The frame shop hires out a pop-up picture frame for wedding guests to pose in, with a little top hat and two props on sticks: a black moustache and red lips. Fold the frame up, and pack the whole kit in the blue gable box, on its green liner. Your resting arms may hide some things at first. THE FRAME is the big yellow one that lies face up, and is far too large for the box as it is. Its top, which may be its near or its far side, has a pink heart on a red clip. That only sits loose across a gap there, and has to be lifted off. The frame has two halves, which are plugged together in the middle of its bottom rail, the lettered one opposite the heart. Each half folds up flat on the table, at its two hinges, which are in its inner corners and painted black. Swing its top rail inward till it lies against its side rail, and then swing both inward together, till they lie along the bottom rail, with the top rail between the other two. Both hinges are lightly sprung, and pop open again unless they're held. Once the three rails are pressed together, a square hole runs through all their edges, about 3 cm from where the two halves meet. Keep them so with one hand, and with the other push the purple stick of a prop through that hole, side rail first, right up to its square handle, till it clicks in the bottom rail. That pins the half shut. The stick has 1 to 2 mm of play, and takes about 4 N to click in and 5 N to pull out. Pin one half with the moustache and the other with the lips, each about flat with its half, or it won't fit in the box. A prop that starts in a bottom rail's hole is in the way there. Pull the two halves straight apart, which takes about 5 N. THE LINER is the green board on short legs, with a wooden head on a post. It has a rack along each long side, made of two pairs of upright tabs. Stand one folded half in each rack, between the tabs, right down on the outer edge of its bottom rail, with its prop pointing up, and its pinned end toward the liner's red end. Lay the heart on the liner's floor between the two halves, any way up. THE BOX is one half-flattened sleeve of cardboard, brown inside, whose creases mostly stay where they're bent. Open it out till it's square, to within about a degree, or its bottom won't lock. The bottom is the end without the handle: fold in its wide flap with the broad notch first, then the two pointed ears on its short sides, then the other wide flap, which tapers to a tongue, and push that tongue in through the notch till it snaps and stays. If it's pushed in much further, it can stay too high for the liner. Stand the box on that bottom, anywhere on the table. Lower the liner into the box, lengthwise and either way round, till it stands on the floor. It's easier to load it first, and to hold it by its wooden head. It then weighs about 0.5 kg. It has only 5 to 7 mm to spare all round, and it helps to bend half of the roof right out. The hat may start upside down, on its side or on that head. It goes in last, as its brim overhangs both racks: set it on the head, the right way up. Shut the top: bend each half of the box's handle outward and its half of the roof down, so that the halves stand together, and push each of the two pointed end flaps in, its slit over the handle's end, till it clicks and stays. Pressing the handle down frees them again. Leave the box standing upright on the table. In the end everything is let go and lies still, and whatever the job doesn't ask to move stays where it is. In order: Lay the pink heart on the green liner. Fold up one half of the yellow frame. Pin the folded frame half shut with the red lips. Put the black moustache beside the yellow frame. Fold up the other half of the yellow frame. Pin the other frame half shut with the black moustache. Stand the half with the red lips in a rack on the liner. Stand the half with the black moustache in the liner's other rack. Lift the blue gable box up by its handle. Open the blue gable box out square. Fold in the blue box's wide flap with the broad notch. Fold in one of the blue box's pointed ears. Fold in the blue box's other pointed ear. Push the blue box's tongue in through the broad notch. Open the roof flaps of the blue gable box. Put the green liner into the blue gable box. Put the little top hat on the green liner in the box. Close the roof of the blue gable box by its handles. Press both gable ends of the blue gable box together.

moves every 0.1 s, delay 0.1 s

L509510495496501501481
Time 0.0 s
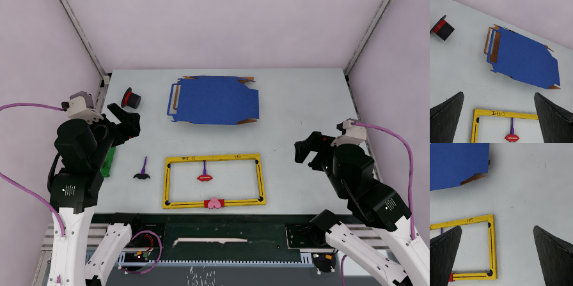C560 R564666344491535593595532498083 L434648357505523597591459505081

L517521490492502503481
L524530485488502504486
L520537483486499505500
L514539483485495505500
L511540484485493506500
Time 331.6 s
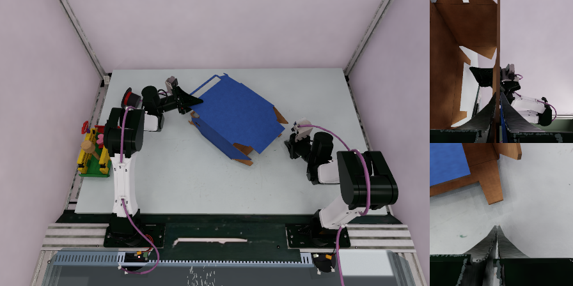C560 R562726380454535581588502548000 L483703416593498536497400502003

R486472490516482509500 L503507493501503503498
R483471490516480510500 L503507494501503503498
R481471492516479510500 L503507494500503503498
R480471493516479510500 L503507494500503502498
R479472499513483508500 L503507494501503502498
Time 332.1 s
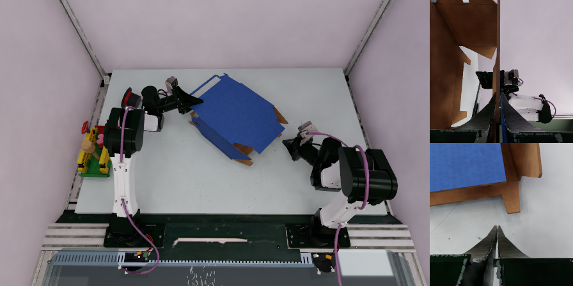C560 R559719378437517576577503563000 L483703416593498536497400502003

R480473503511487505500 L503507494501503503498
R483475508508492503500 L503507494501503503498
R485479511506494501500 L503507494501503503498
R490483511504496501500 L503507494501503503498
R494486510503498500500 L503507494501503503498
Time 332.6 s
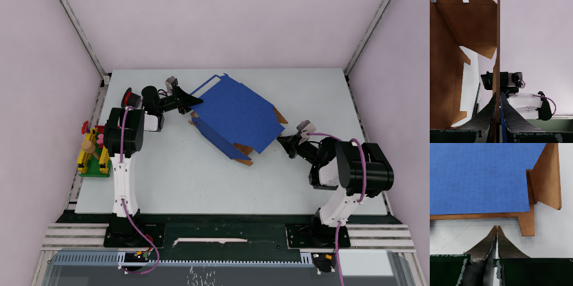C560 R553714379429508570570502571000 L483703416593498536497400502003

R497489508 L503507494500503502498
R498491506 L503507494501503502498
R500481506 L503507494501503503498
R501470505 L503507494501503503498
R501461506502500499500 L503506494501503503498
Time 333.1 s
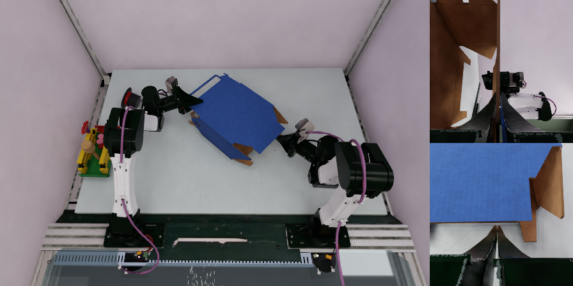C560 R552712379429508570570502572000 L483703416593498536497400502003

R500459507 L503507494500503502498
R499465508498500498500 L504507493501503502498
R498470508495500498500 L504507493501503503498
R495471509494500498500 L504507493501503503498
R493471509495500498500 L505507493501503503498
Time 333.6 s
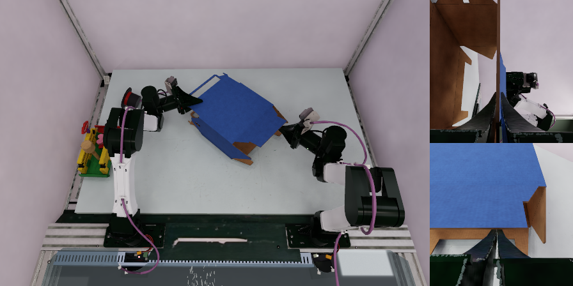C560 R551697381428507569569500572000 L483703417593498536497400502003

R491473512496500497500 L505507493501503502498
R489474513497500497500 L505507493501503502498
R487475516497501497500 L505507493501503503498
R485474518498501497500 L505506493501503503498
R484477521499501496500 L505507493501503502498
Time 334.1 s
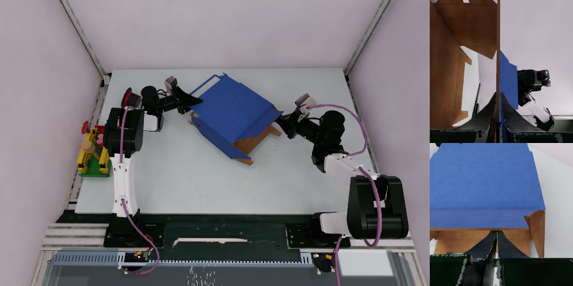C560 R546689385428511568569503573000 L483703417593498536497400502003

R483480523500502496500 L505507493500503502498
R481487525499502496500 L505506493501503502498
R481492526499502496500 L506506492501504503498
R488494520499502497500 L506507492501504503498
R495494513501502497500 L506507492501504502498
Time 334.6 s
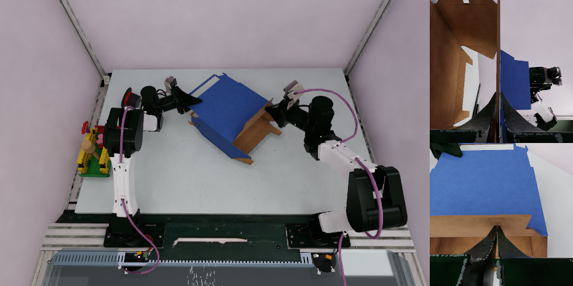C560 R538685392428514568569503573000 L482703417593498537497400502003

R500494507 L507506492501504502498
R501493505 L507506492501504503498
R509493497 L507506492501504503498
R516493490 L507507492501504502498
R521493484 L507507492501504502498
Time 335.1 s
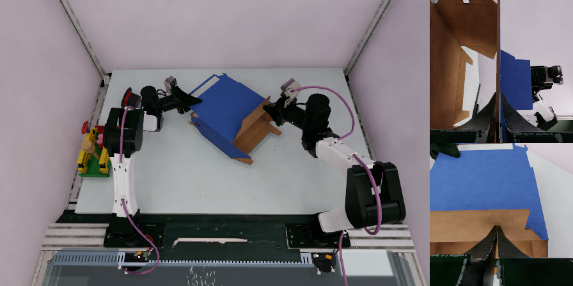C560 R538686393429515568569502572000 L482703417593498537497400502003

R518493485 L507506492501504503498
R515493485 L507506492501504503498
R511496486501497498500 L506507492501504502498
R510500484500497498500 L507506492501504502498
R509499485500497499500 L507506492501504503498
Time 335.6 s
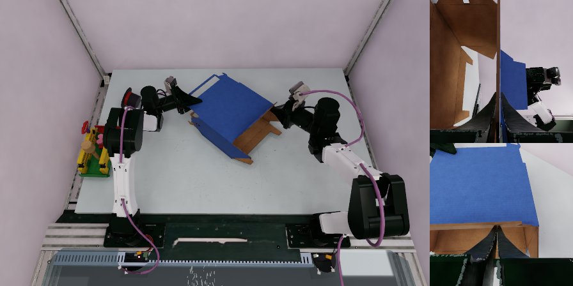C560 R544684389430515570571501571000 L482703417593498537497400502003

R509498486 L507507492501504503498
R508498487 L507507492501504502498
R508499488 L507506492501504502498
R508498488501498498500 L507507492501504503498
R506499490500498498500 L507506492501504503498
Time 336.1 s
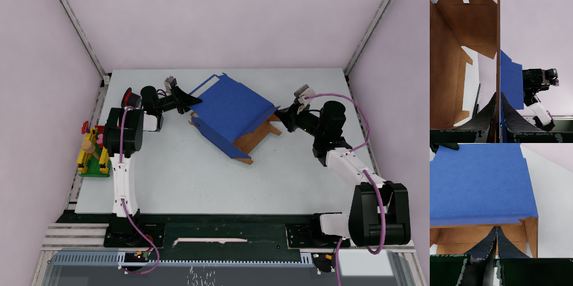C560 R547684386430514570571502571000 L482703417593498537497400502003

R504499491 L507507492500504502498
R502499493 L507507492501504502498
R502500494 L507506492501504503498
R502499495 L507506492501504503498
R502499495 L507507492501504503498
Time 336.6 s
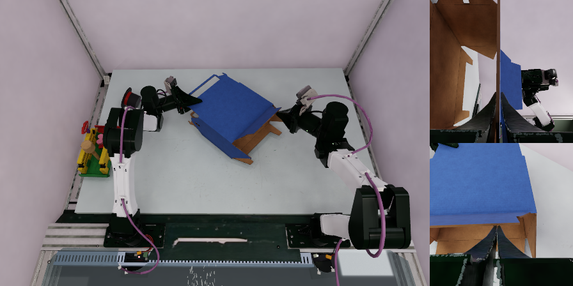C560 R548684385430515570571502570000 L482703417593498537497400502003

R502499495 L507506492501504502498
R502498495 L507507492500504502498
R502498495 L507507492501504503498
R502498495 L507506492501504503498
R502498495 L507506492501504502498
R502498495 L507507492500504502498
R501498496 L507507492501504503498
R500499497 L507506492501504503498
L507506492501504502498
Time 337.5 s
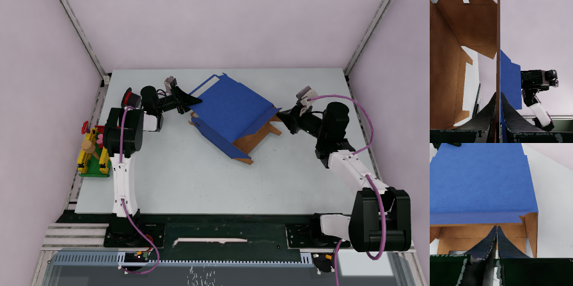C560 R548684384429515569570501572000 L482703417593498537497400502003

L507506492501504502498
L507506492501504502498
R516503491502499496500 L507507492501504503498
R532505482504497492500 L507507492500504503498
R538511479509495482500 L507506492500504502498
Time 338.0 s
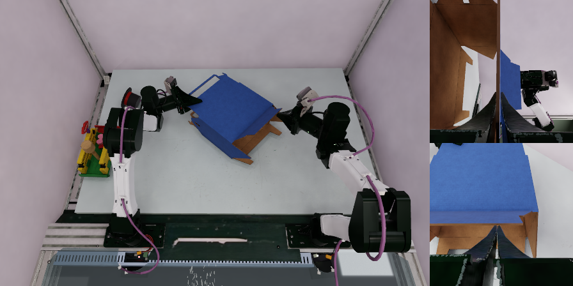C560 R555684382431516570571495571000 L482703417593498537497400502003

R531516479512491475500 L507507492501503502498
R516529484513488469500 L507507492501504503498
R509538488513486467500 L506506492501503503498
R507542495514487466500 L507507492500503503498
R505544499515488465500 L507507492500504503498
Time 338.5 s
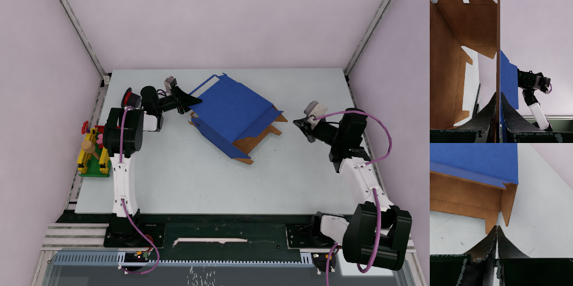C560 R562691377431528567554459573000 L482703417593498536497400502003

R503547503515489465500 L507506492500504502498
R502548505515490464500 L507507492500503503498
R502546507516490463500 L507506492501503503498
R503544509517491463500 L507506492500504503498
R504541510518492463500 L507506492500504502498
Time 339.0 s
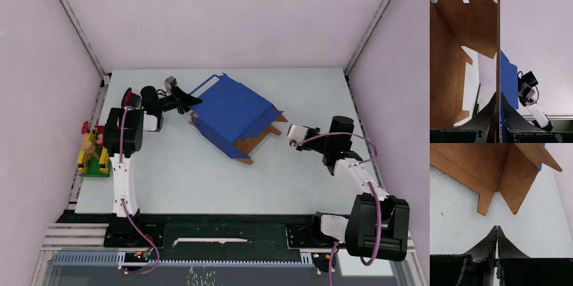C560 R562706377435542563525433570000 L482703417593498536497400502003

R504539512520492463500 L507507492500503502498
R503536513521492462500 L507507492500503503498
R503534515522492462500 L507507493500503503498
R502528515520493467500 L507507493500503503498
R503522515519494471500 L507506493500503503498
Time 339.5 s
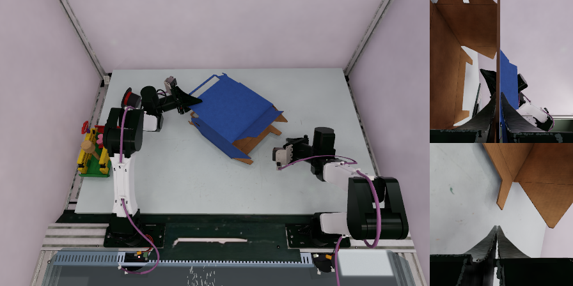C560 R561723378446556564485420557000 L482703417593498536497400502003

R503515515515497480500 L507507493500503503498
R502512514512499488500 L507507493500503503498
R501507512508500493500 L507507493500503503498
R500505510506501496500 L507506493501503503498
R499500508504501498500 L507506493501503503498
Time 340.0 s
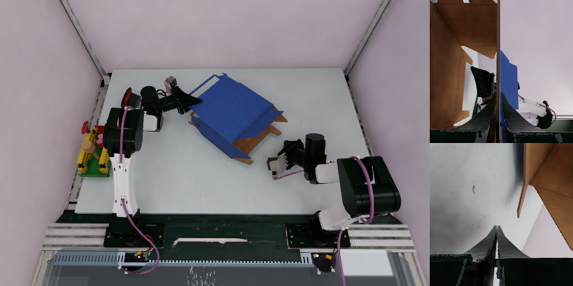C560 R562729380453557567469418548000 L482703417593498536497400502003

R498500506503501499500 L507507493500503503498
R499501503 L507506493500503503498
R499502502 L507507493500503503498
R499503501 L507506493500503503498
R499504501 L507506493501503503498
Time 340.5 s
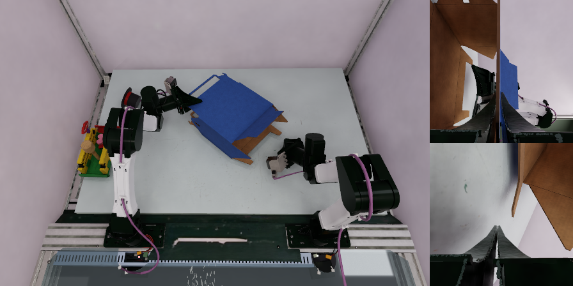C560 R562728382453555569469416546000 L482703417593498536497400502003

R499504501 L507506493501503503498
R499504501 L507506493500503503498
R499504501 L507506493501503503498
R499504501 L507506493501503503498
R499504501 L507506493501503502498
R499502501 L507506493501503503498
L507506493501503503498
L507507493500503503498
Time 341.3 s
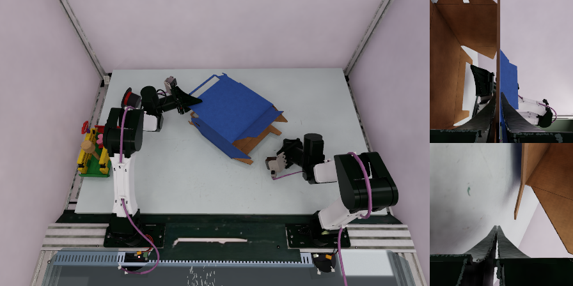C560 R562729382454556569468417546000 L482703417593498536497400502003

L507507493500503503498
R493502506 L507506493501503503498
R486504512501502501500 L507506493501503502498
R481506518 L507506493501503503498
R480502524503504502500 L507506493501503503498
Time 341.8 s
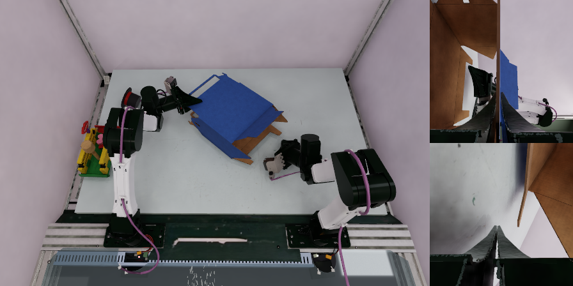C560 R558733381454558567467419548000 L482703417593498536497400502003

R488491526505504503500 L507506493501503503498
R495489519504504503500 L507506493500503502498
R499483515504503503500 L507506493500503503498
R497476515505501503500 L507506493501503503498
R493470518506499504500 L507507493500503503498
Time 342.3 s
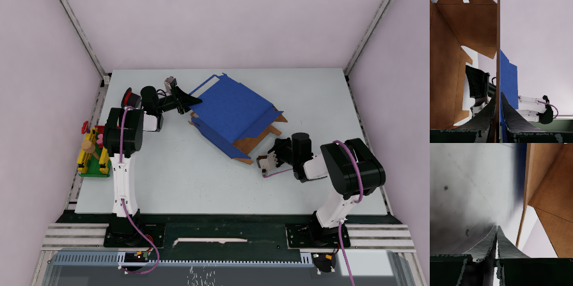C560 R555733385454557569469418547000 L482703417593498536497400502003

R490465520506498504500 L507506493501503502498
R487465520506497504500 L507506493501503503498
R484468519505495505500 L507506493501503503498
R481470520506494505500 L507506493501503503498
R479470522507493506500 L507506493500503502498
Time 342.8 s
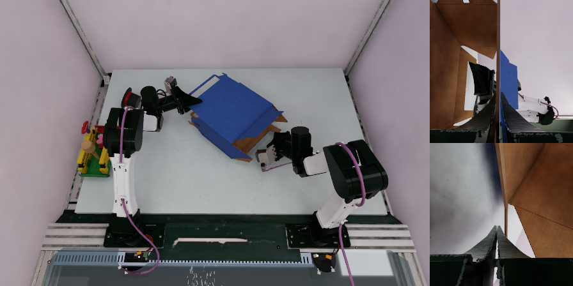C560 R552726391452552570469415542000 L482703417593498536497400502003

R477473523508492506500 L507506493500503502498
R475477524507492507500 L507506493501503503498
R474483524507492507500 L507506493501503503498
R473483525508492507500 L507506493501503503498
R477481521508493507500 L507506493500503503498
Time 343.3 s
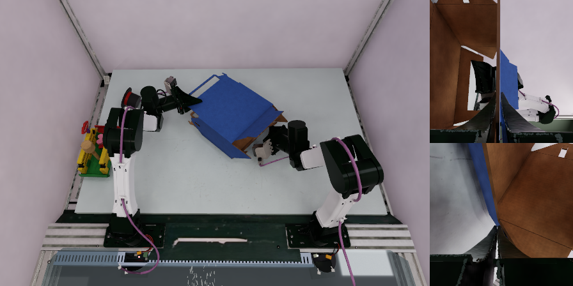C560 R547726396448550569470413540000 L482703417593498536497400502003

R482478517508494506500 L507506493500503502498
R485474514508494506500 L507506493501504503498
R486474512508495506500 L507506492501504503498
R486474512508495506500 L507506492501504503498
R486474512508495505500 L507506492501504502498
R496472502511494506500 L507506492501504503498
R507470491513494506500 L507506492501504503498
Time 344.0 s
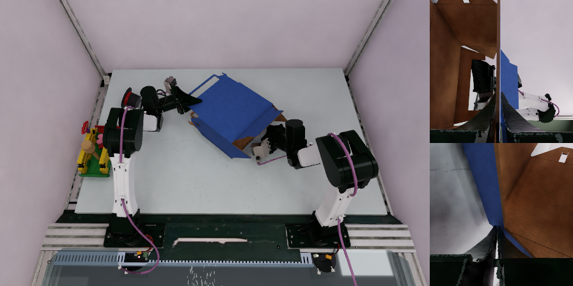C560 R546727397447549569470413539000 L482703417593498537497400502003

R514469483514494507500 L507506492500504503498
R522470475515494506500 L508506492501504502498
R526469475517493506500 L508506492501504502498
R524471475517492505500 L508506492501504503498
R524472474518490505500 L508506492501504503498
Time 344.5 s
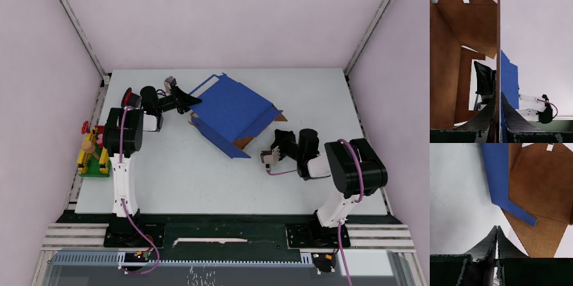C560 R556723387442539572475408530000 L482703417593498537497400502003

R523471474519488504500 L508506492501504503498
R521471475519488503500 L508506492501504502498
R524471488520487502500 L508506492501504502498
R526471500520486501500 L508506492501504503498
R522475506518486500500 L508506492501504503498
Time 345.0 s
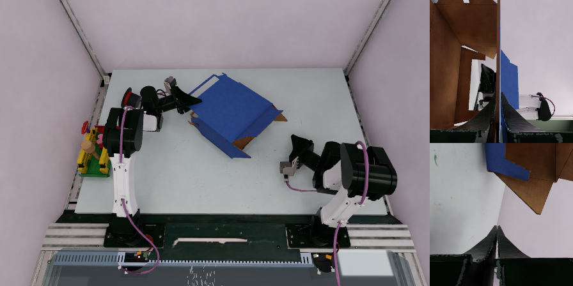C560 R569718380437524574479403513000 L482703417593498537497400502003

R519479519516486500500 L508506492501504503498
R514479528515485500500 L508506492501504502498
R511482529513486500500 L508506492501504502498
R499486528504488501500 L508506492501504503498
R487489522497489502500 L508506492501504503498
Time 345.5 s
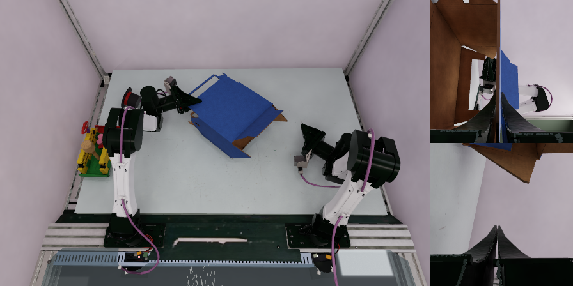C560 R577713391429513569478403496000 L482703417593498537497400502003

R482493520491491503500 L508506492501504502498
R483496513491493503500 L508506492501504502498
R486496510490496502500 L508506492501504503498
R489497509490498501500 L508506492501504503498
R490495511491499500500 L508506492501504502498
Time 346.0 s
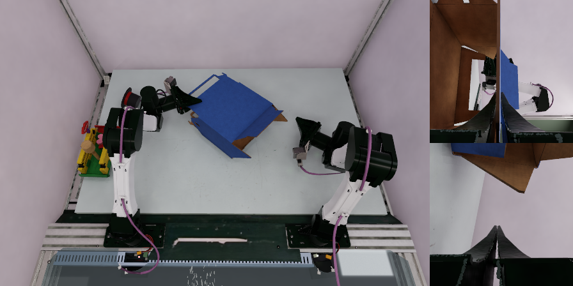C560 R571713396424517562481402504000 L482703417593498537497400502003

R491493511493499500500 L508506492501504502498
R496494508494500500500 L508506492501504503498
R497494507495500500500 L508506492501504503498
R497493508495501499500 L508506492501504503498
R495490509496500499500 L508506492501504502498
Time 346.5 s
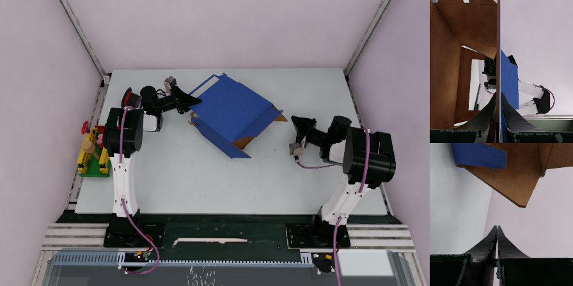C560 R568714398423522560481403512000 L482703417593498537497400502003

R495489509497500499500 L508506492501504502498
R497489508497500499500 L508506492501504503498
R499490506 L508506492501504503498
R500490505 L508506492501504502498
R501488504 L508506492501504502498
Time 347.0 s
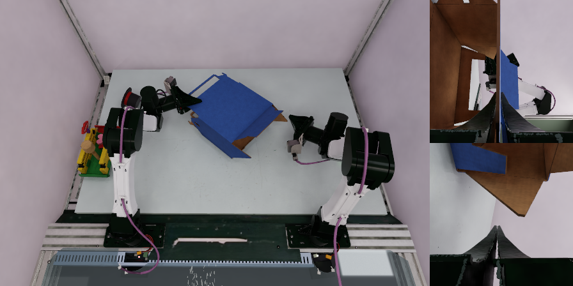C560 R566714400423526559480403517000 L482703417593498537497400502003

R501488504 L508506492501504503498
R501486505 L508506492501504503498
R501486505 L508506492500504502498
R500486505 L508506492501504502498
R500486505 L508506492501504503498
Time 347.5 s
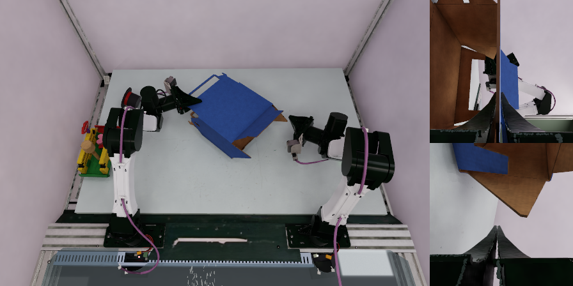C560 R566715400423526559480404518000 L482703417593498537497400502003

R500486505 L508506492500504503498
R500486504 L508506492501504502498
R501485504 L508506492501504502498
R501486504 L508506492501504503498
R501486504 L508506492500504503498
R501486504 L508506493501504502498
R501486504 L508506492501504502498
R501486504 L508506492501503503498
R501487504 L508506492501504503498
R500491503 L508506493500504502498
R500497501 L508506493501504502498
L508506492501504502498
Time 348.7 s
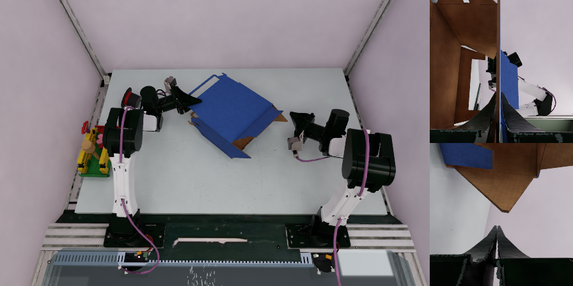C560 R567711401424525559479403515000 L482703417593498537497400502003

R500502499 L508506492501504503498
L508506493501503503498
L508506493501503502498
L508506493500503502498
R511501490505502500500 L508506493500503502498
R522502480510503500500 L508506493501503503498
R526503475512504500500 L507506493500503503498
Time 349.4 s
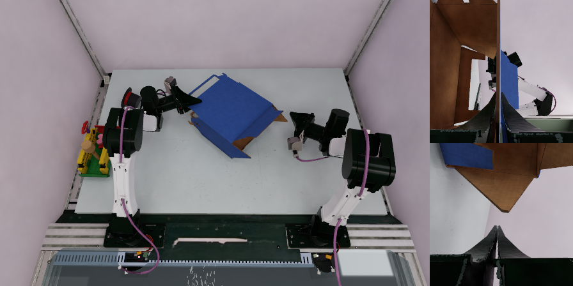C560 R570712399425524562480403513000 L482703417593498536497400502003

R525505465513505499500 L507506493500503502498
R517503462515504498500 L508506493500504502498
R497507459509504498500 L508506493500504503498
R484508461503505499500 L508506493500503503498
R478507470499505499500 L508506493501503502498
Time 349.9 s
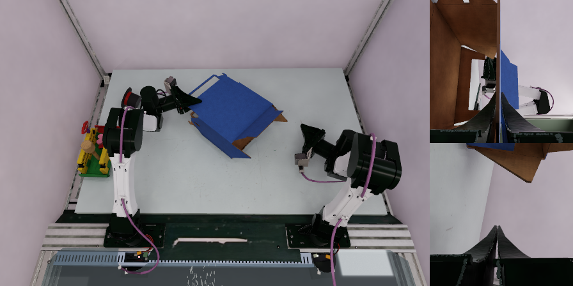C560 R574716386430520568479402507000 L482703417593498536497400502003

R471507480495507499500 L508506493501503502498
R469509489493510499500 L508506493500503502498
R475512493492510500500 L508506493500503503498
R479513506491511500500 L508506493500503503498
R485510520491512500500 L507506493500503502498
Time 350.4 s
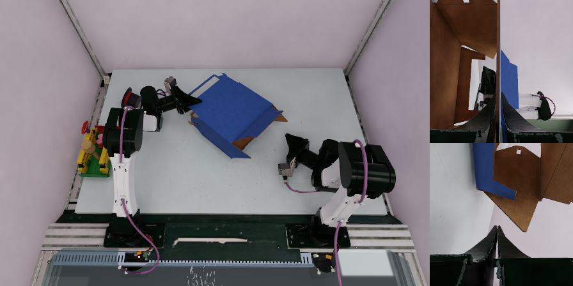C560 R560718380431526568477404513000 L482703417593498536497400502003

R485507525492510500500 L508506493500503502498
R482506532491509499500 L508506493501503503498
R483511533489508499500 L508506493500503503498
R484516528488507499500 L508506493500503502498
R487516523489506500500 L508506493500503502498
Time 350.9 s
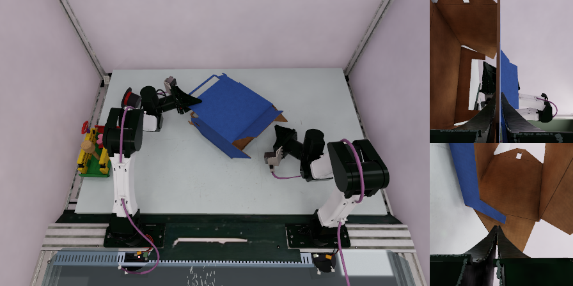C560 R549715392434529570475404516000 L482703417593498536497400502003

R490516517490506500500 L508506493500503503498
R495514510492505500500 L508506493500503503498
R493509510494504501500 L507506493500503502498
R493509510495504501500 L508506493500503502498
R491508512496503501500 L508506493500503502498
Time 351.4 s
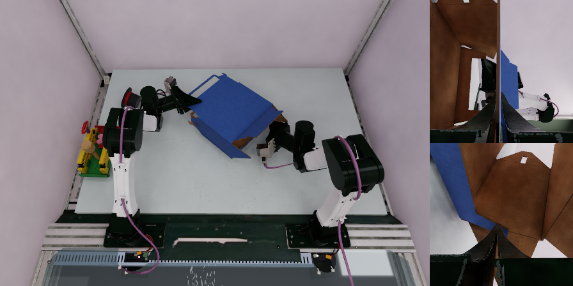C560 R546717397437534570475406523000 L482703417593498536497400502003

R490509512497503501500 L508506493500503503498
R492509511497503501500 L507506493500503503498
R495510507497503501500 L508506493500503502498
R496510507497503501500 L508506493500503502498
R496510507498503501500 L508507493500503503498
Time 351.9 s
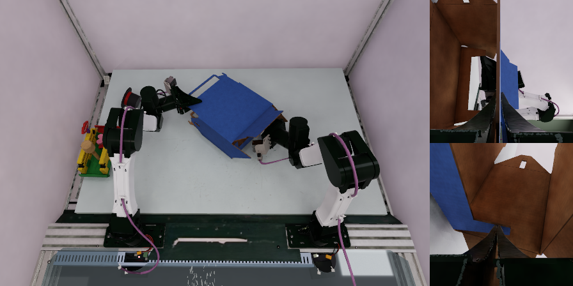C560 R542717400437535570475406524000 L482703417593498536497400502003

R496510507498502501500 L508506493500503503498
R496509506498502501500 L508506493500503502498
R496508505498502501500 L508506493500503502498
R496508505498502501500 L508506493500503503498
R497508504 L508506493500503503498
